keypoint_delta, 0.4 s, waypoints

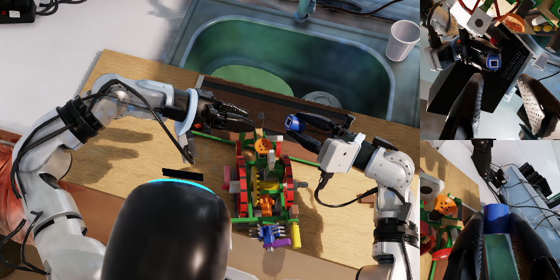R 149 677 394, -83 9 55, 32 -73 61, 25. L 57 658 392, 93 37 0, -21 54 81, 38. Camera 860, 0 88 47, 100 0 0

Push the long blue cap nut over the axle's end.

R544526447535570500507606473 L448577488498514449480505441
